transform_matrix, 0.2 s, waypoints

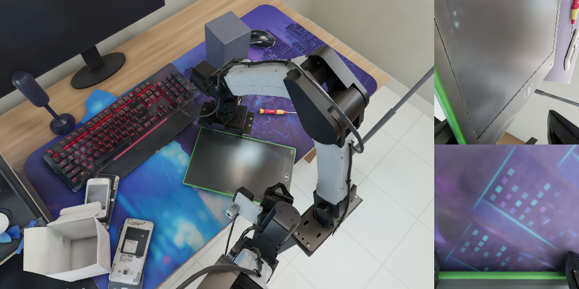R 355 -210 14, 4 -6 -100, -81 -58 0, 98. L 115 -166 22, 37 -73 -58, 26 -52 82, 66. Camera 53 90 766, 33 -29 -90, -66 -75 0
right matrix: 0.578 -0.815 0.038 0.355 -0.813 -0.579 -0.062 -0.210 0.072 0.005 -0.997 0.014; gripper: 0.098
left matrix: 0.892 0.260 0.369 0.115 0.451 -0.517 -0.727 -0.166 0.001 0.815 -0.579 0.022; gripper: 0.066

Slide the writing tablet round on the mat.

right matrix: 0.673 -0.737 0.062 0.357 -0.734 -0.676 -0.063 -0.184 0.088 -0.003 -0.996 0.016
left matrix: 0.896 0.255 0.364 0.113 0.445 -0.519 -0.730 -0.174 0.002 0.816 -0.578 0.025
